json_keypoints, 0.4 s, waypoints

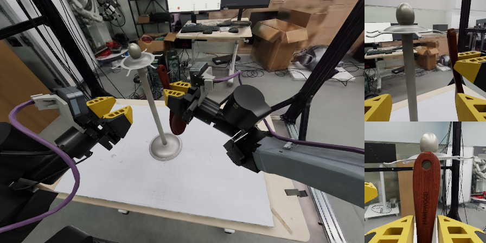R 351 103 338, 34 90 27, 94 -35 -2, 17. L 280 210 342, 88 -45 13, -46 -89 0, 54. Camera 54 6 555, 65 16 -74, 16 -98 -8
{"right": {"points": [309.7, -5.0, 304.9, 333.6, 109.4, 337.9, 368.1, 96.5, 337.3]}, "left": {"points": [173.9, 264.3, 326.5, 262.9, 177.0, 341.7, 296.7, 242.7, 341.7]}}

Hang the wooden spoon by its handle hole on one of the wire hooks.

{"right": {"points": [308.0, -3.5, 308.9, 339.1, 107.5, 343.7, 357.8, 100.4, 343.5]}, "left": {"points": [173.9, 264.3, 326.5, 262.6, 176.4, 341.6, 297.0, 243.3, 341.6]}}
